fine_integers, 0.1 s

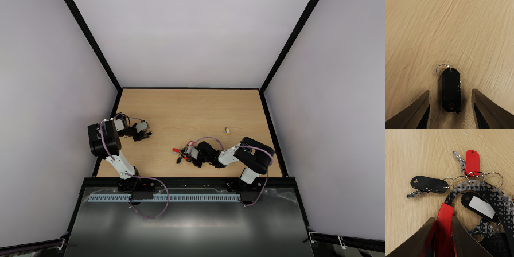R 153 13 15, 16 75 -64, 97 -23 -2, 18. L 324 299 23, 28 -56 -78, -89 -45 0, 44. Camera -169 -7 950, 50 0 -87, 0 -100 0
15307,1302,1514,-19197,-15081,-8780,1819,32432,29873,2257,22791,-13959,7982,4440

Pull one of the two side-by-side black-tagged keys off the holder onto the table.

15833,1116,1420,-19493,-14956,-8948,0,32278,29209,5558,22847,-13746,7689,3896
